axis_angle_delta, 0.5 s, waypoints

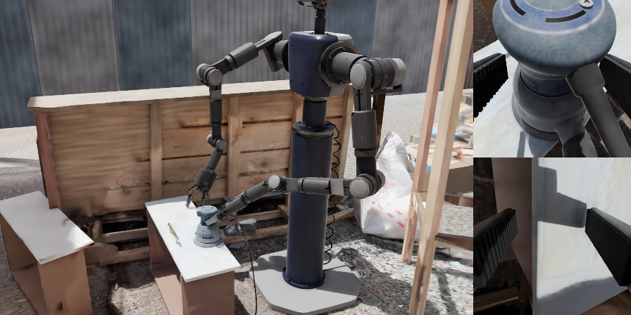R 487 -266 377, 47 5 -88, 88 10 47, 58. L 500 71 481, 61 -51 -61, -64 -76 -1, 74. Camera 966 1602 1333, -33 -88 -34, -94 35 0

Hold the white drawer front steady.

right position: 0.0 0.0 0.0; rotation: -0.56 0.69 0.46 0.9; gripper: 4.7
left position: 1.4 -0.9 -1.2; rotation: -0.80 -0.45 0.41 0.4
